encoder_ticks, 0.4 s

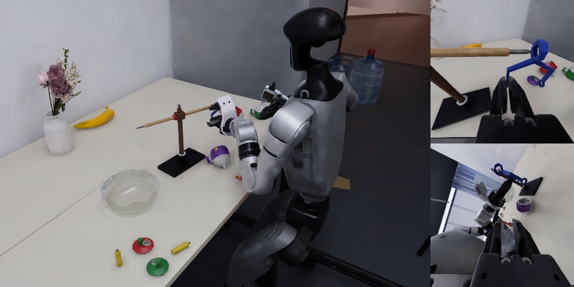R joints 6 -54 -13 -3 82 61 56, 209 -151 136, 38 92 -8, 36 -22 -91, 17. L joints -25 9 -34 -27 -28 47 32, 330 -35 137, 88 -40 -25, -41 -91 0, 3. Camera -264 889 718, 46 -72 -52, -84 -54 0
2111,1433,1902,2014,2984,2744,2687,17,1769,2147,1662,1738,1724,2581,2414,3

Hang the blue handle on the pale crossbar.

2111,1433,1902,2014,2984,2744,2687,17,1769,2203,1719,1739,1692,2572,2354,0
